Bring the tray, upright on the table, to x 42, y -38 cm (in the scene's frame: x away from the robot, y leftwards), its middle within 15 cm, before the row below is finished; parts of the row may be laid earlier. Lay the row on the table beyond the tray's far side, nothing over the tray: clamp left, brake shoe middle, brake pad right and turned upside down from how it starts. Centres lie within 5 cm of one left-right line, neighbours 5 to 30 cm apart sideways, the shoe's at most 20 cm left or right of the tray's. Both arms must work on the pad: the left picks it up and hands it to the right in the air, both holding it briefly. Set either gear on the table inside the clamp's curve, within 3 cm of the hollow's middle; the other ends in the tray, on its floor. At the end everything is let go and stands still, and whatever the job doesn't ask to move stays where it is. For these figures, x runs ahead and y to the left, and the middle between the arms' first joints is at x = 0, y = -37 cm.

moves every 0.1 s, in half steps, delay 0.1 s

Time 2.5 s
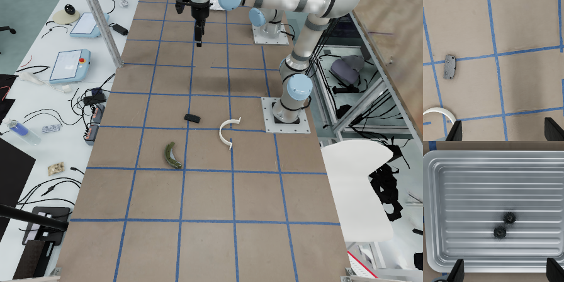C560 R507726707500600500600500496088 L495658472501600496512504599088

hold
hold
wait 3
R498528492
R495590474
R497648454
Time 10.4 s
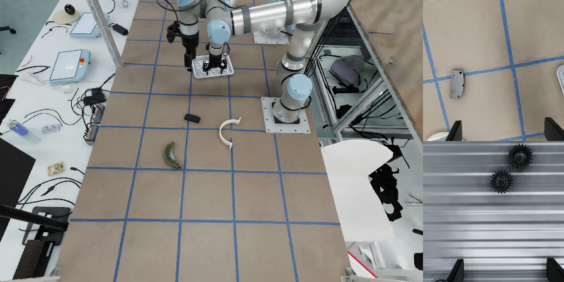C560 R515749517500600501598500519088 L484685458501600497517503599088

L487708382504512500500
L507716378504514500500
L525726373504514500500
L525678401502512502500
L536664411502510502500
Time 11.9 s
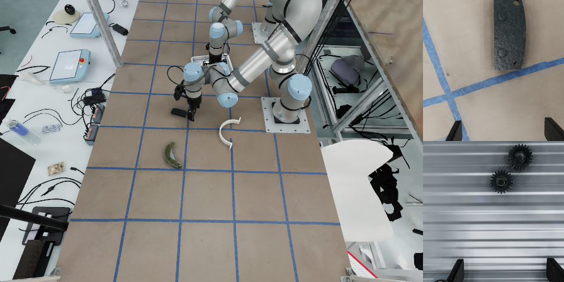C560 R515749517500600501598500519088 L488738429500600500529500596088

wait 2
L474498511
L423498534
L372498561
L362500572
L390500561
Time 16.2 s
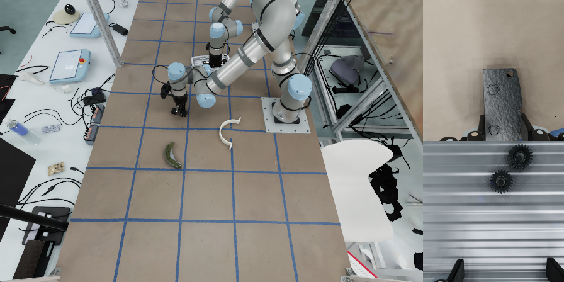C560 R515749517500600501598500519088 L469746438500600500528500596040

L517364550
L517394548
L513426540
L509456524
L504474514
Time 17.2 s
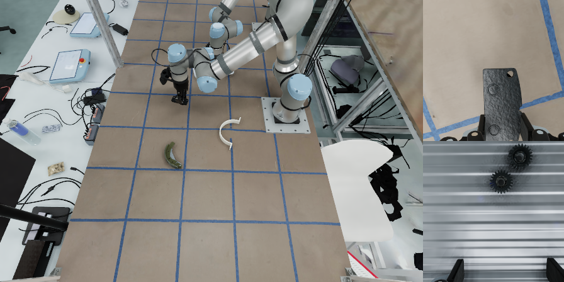C560 R515749517500600501598500519088 L471728444501600500528500596040

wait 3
R500488500 L500496506508504504490
R500476500 L502488512514510508490
R500454500 L505476522524520513490
R498434498 L507464530533528519490
R490422490486504500475 L509456536541532523490
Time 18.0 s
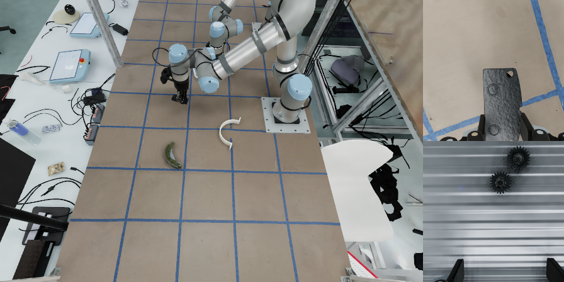C560 R515747517500600501598500519088 L472726445498600505532496595040

R484416482472508501475 L509452540545536525490
R475414475460510501475 L509450542547538527490
R471414471452512503490 L509448542547538527490
R467414469448514503484 L511448544547538527490
R467414469446514503500 L513448544547538527490
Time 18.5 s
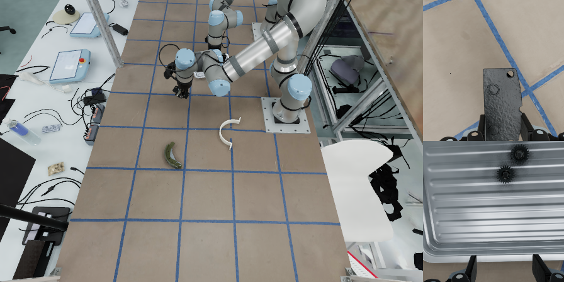C560 R512735514499599486599503515063 L473719451489595529550480584040

R465414469444514503500 L513446544547538527490
R465414469444514503500 L513446544549538527490
R465414467444514503500 L513446544549538525490
R465412467444514503500 L515446544549538525490
R467412467444514503500 L513446542549538525490
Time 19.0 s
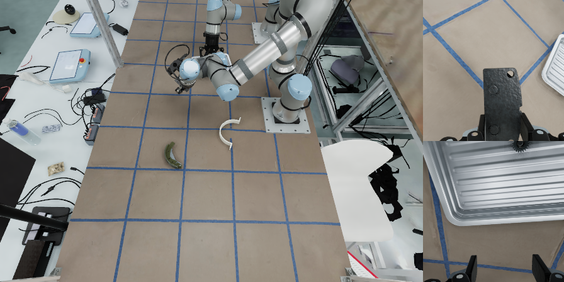C560 R508723510496592461599507507063 L475712457486585551567470568040

R467412469444514503500 L513444542547538527490
R467412469444514505500 L513444542547538527490
R467412469446514505500 L513446542549538527490
R465412469446514503500 L513446542549538527490
R467412471446514503500 L513446540549536525490
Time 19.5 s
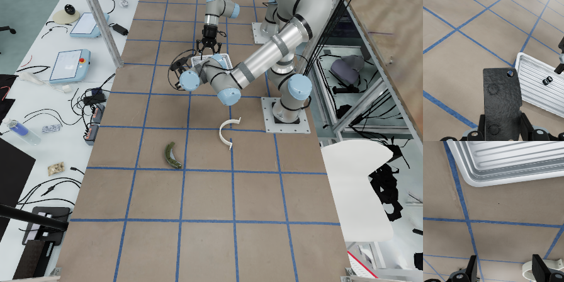C560 R502709504490575435599510496063 L477703464489565575584466542040

R467414471444514503500 L511446540549536525490
R467416471444514503500 L511446540549536525490
R467416471444514503500 L513444540549536525490
R467416471444512503500 L513444540549536525490
R469416471446512503500 L513444540549538525490
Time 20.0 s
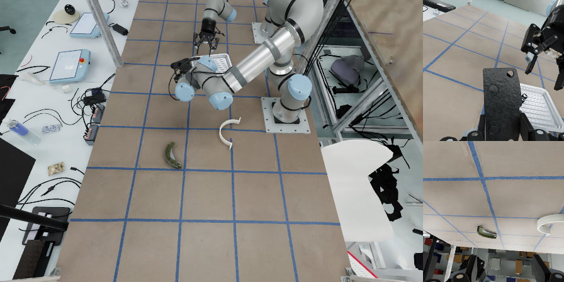C560 R496696499483553417598510486063 L480695470499544590594471516040

R469414471446512503500 L513444540549538525490
R467414473446512503500 L513446540549538527490
R467414473444514503500 L513446540549538525490
R467414473444514503500 L515446540549536525490
R469414473444514503500 L515446540549538525490
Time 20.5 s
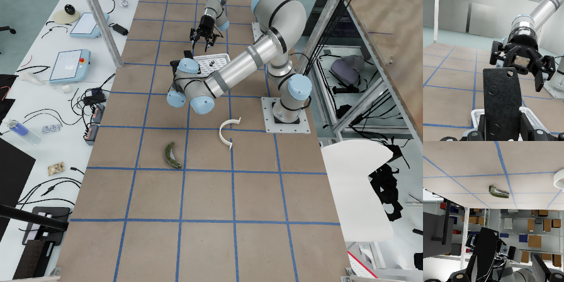C560 R491683494475527407597506476063 L482687476514521597598483490040

R473424475450512501500 L515450536545534523490
R477432477456510501500 L513456532539530521490
R484452484468506501500 L509468524528522513490
R490470490480504501500 L506480516518514510490
R496484494488502500500 L502490508510508504490
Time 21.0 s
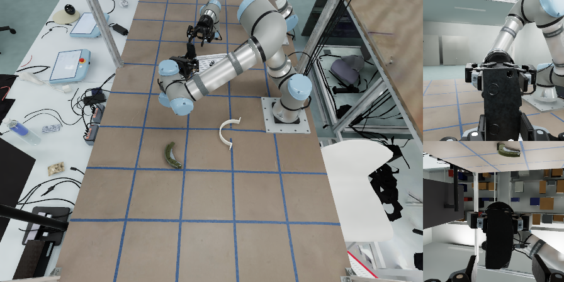C560 R487672491469504405595501469063 L484680481528503596596498472040

R498494496494500500500 L502496504506504502490
hold
hold
hold
hold
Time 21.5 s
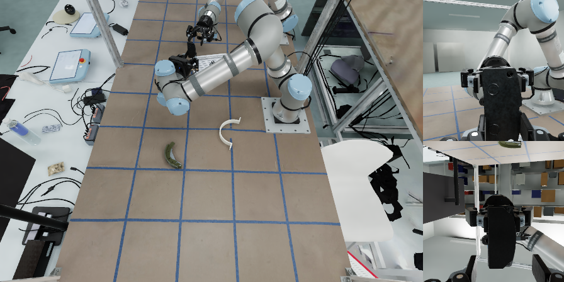C560 R486670490469500405595500469063 L484679482531500595595501469040

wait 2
R491498480
R478496443
R472494423500500502500
R474496433
R483496450
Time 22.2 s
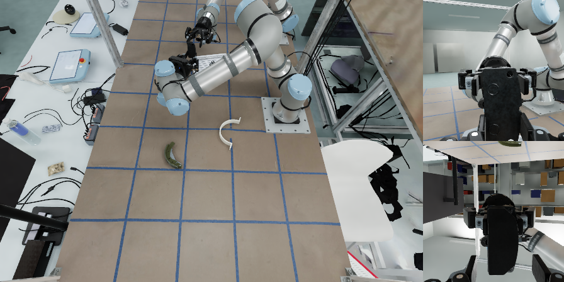C560 R485670485469500405595500469063 L484679482531499595595500469040

R489498472
R494500486
R498500494
hold
hold
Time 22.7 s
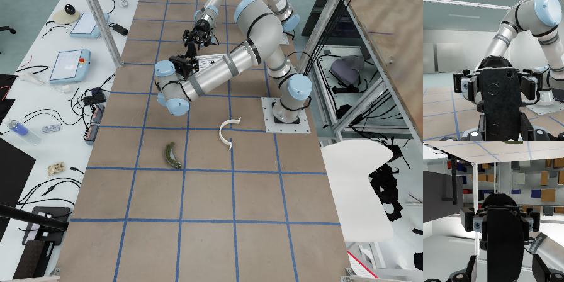C560 R483670480469500405595500469063 L484679482531500595595500469040

hold
hold
R500500500500500500460
R500500500500500500460
R500500500500500500460
hold
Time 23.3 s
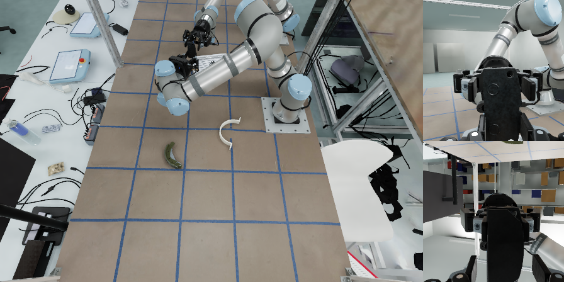C560 R483670480469500405595501469059 L484679482531500595595500469040

R500500500500500500460
R500500500500500500460
R500500500500500500460
R500500500500500500460
hold
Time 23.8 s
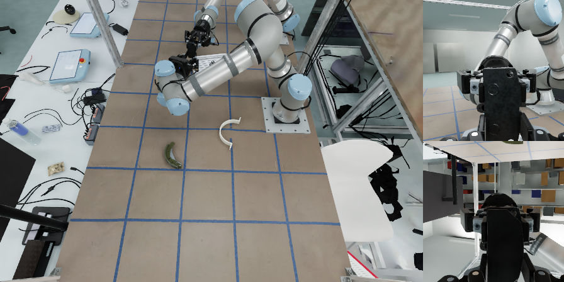C560 R483670480469500405595501469040 L484679482531500595595500469040

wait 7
L500500500500500500530
L500500500500500500530
L500500500500500500530
L500500500500500500530
L500500500500500500530
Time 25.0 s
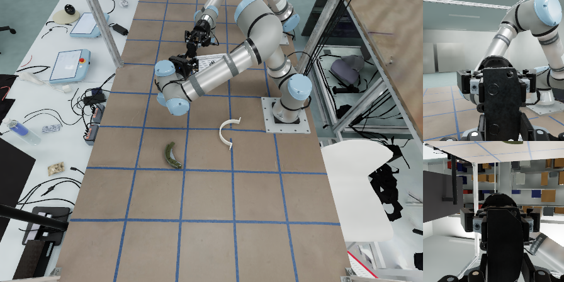C560 R483670480469500405595501469040 L484679482531500595595501469048

L500500500500500500514
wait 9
R507482526 L491484476
R515466550 L483466450
R518454562506510488490 L478456433484498496500
R520444563511518476490 L476452423468498493500
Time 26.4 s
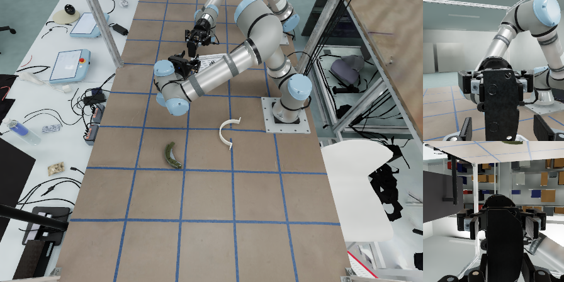C560 R484668482469500405595500469040 L483677480531500595595501469070

R518444560515528464490 L476450421452498489500
R515446556519534455490 L474450419442498488500
R515448554521536451490 L474450419436498488500
R517450552523538449490 L474450417434498486500
R519452552523538449490 L474450417434498486500
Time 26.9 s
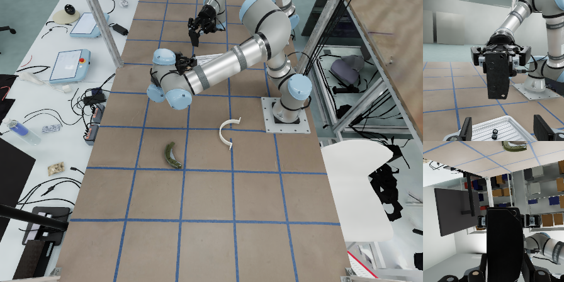C560 R485660491458514410589486456040 L480670468531520593595488471070

R519452552525538449490 L474450417432498486500
R517464540519528461490 L478462437448498491500
R513476528513520474490 L485474456464498495500
R510486516508510486490 L489484474480498499500
R506492508504506492490 L494492486490498500500
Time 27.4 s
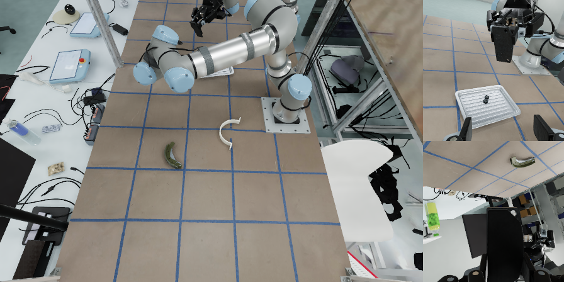C560 R487654497449534421575473440040 L477664458533544583594474477070

R504496504 L496496492
R504496502 L498498496
R502498500
hold
hold
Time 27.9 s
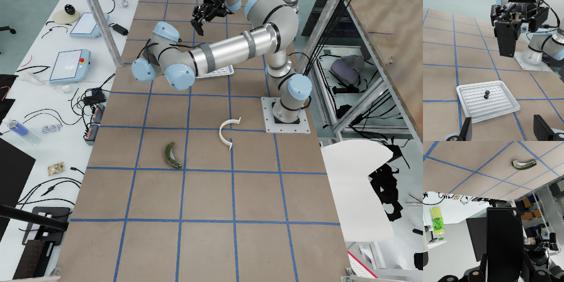C560 R488653498448536422573472438040 L476663456532547582594473478070

hold
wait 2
R492506502
R468522509504504494490
R435548520510512486490
R393578537515520476490
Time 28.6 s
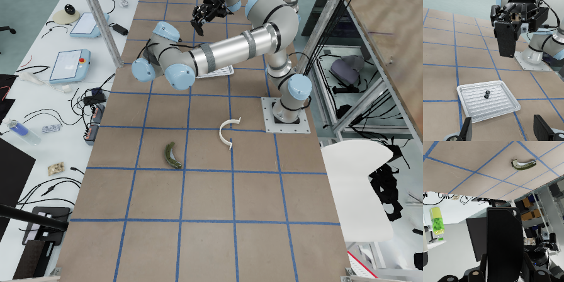C560 R487654498448536423573472438040 L476663456532547582594474478070

R353610556523528463490
R324642579531534455490
R307672601537540445490
R348642586529532455490
R347660606533534451490
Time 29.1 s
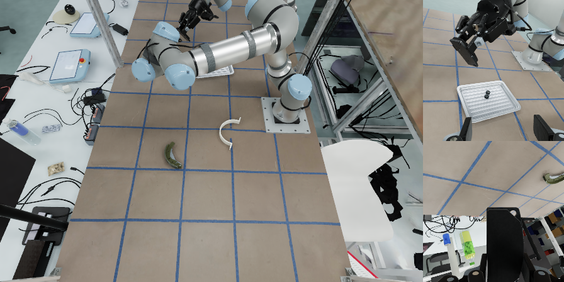C560 R466671507447555436557468425040 L476663456532547582594474478070

R351676628537536447490
R385642607531530457490
R383662631537532451490
R392676653541534445490
R417642626533528455490
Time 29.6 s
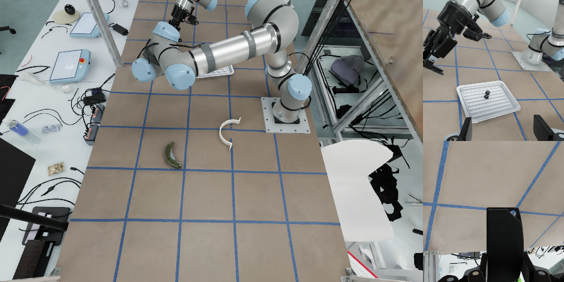C560 R445695523454577456535471411040 L476663456532547582594474478070

R426654646537530449490
R438658660539528447490
R449664677540530441490
R461662685542528439490
R477646679540526441490
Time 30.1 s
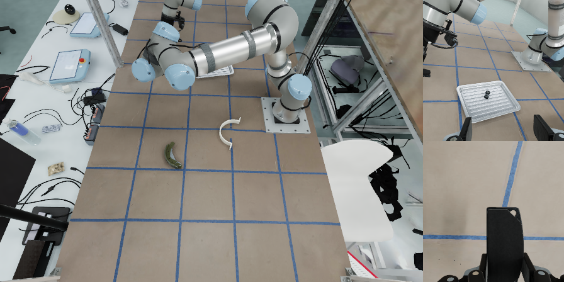C560 R434719546473594479514482403040 L476663456532547582594474478070

R490624662535520447490
R498598634529516457490
R503570600521512469490
R504544566513508480490
R503524538508504488490
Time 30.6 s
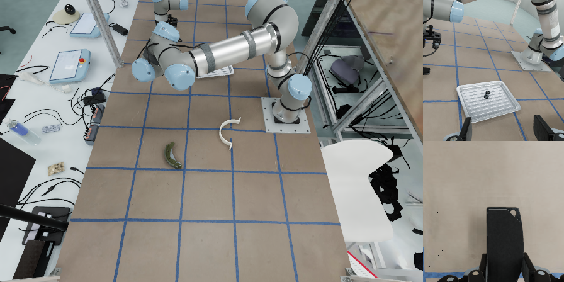C560 R432737568496600497501497400040 L476663456532547582594474478070

R501512522504502494490
R500506512
R500502508
R500502504
hold
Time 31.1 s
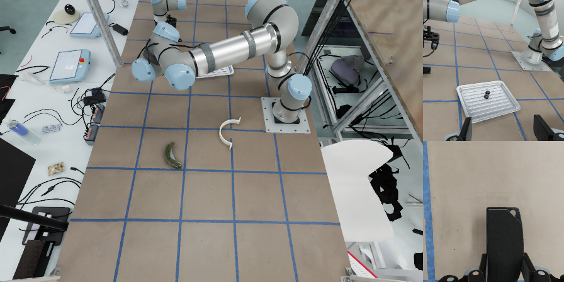C560 R432739571500600500500500400040 L476663456532547582594474478070

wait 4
L500498502
L498496508504496496500
L496490516510492494500
L493482528516484490500
L487476538524476485500
L479468547530468481500
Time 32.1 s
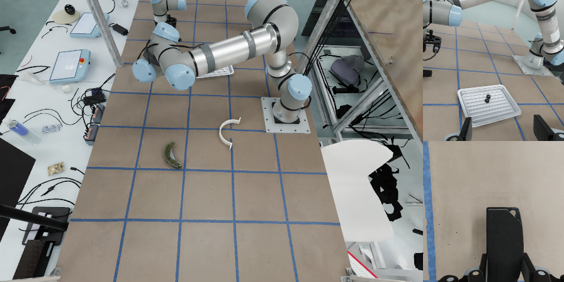C560 R432739572500600500500500400040 L476662458531545584594473479070

L469460551535460477500
L459454551539452473500
L445450547543444469500
L431452540545436465500
L417458528547428459500
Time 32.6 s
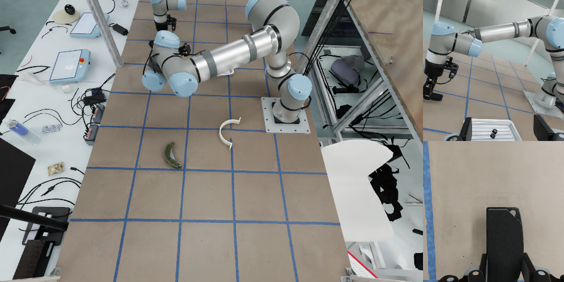C560 R432739572500600500500500400040 L470656466516524596593463494070

L402468513545422455500
L392484493543416449500
L383504473541410445500
L381530451536406439500
L384558429530404433500
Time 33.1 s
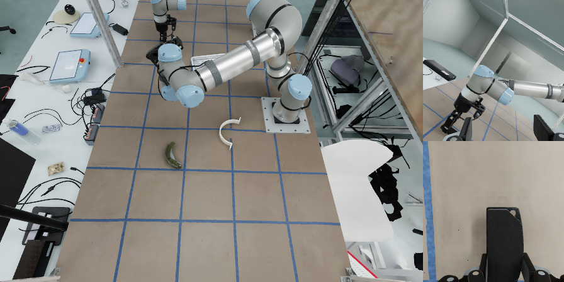C560 R432739572500600500500500400040 L456652468478501598578441519070

L393592407524402427500
L413624388518402421500
L437654376512402416500
L468682365506404412500
L506704362500408408500
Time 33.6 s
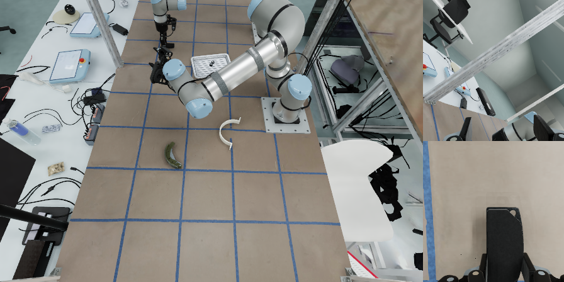C560 R432739572500600500500500400040 L440666455434507575535415539070

L546720361495414404500
L551672395494436426500
L583676398492442424500
L613676403488446420500
L649686402486446412500
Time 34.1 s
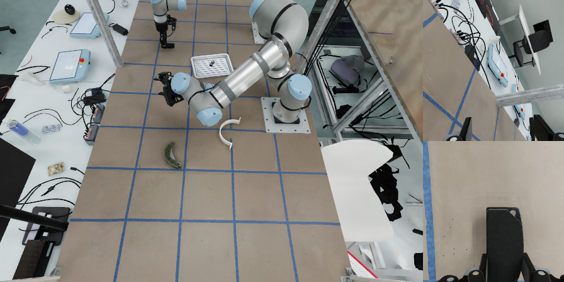C560 R432739572500600500500500400040 L444694436420542543478413544070

L628646425488458428500
L654642428486462426500
L674632433484466422500
L702628435482468416500
L724618438480470413500
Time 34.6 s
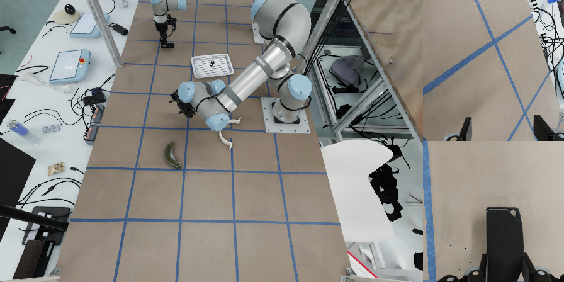C560 R432739572500600500500500400040 L465718424436574522436433539070

L735600446480474415500
L733578454480480417500
L723558462482484422500
L705540469484488430500
L681524475486492438500
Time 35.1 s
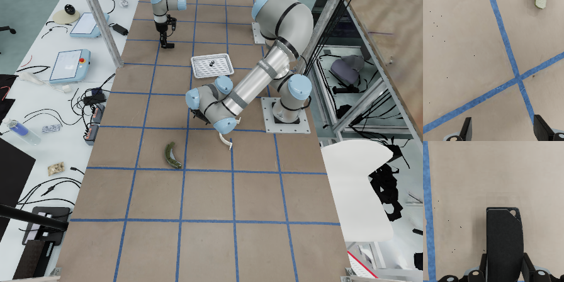C560 R432739572500600500500500400040 L498733416472596507410471534070

L654512480489496448500
L622504485491498460500
L588500490495498472500
L556498493498498482500
L532498495498500490500
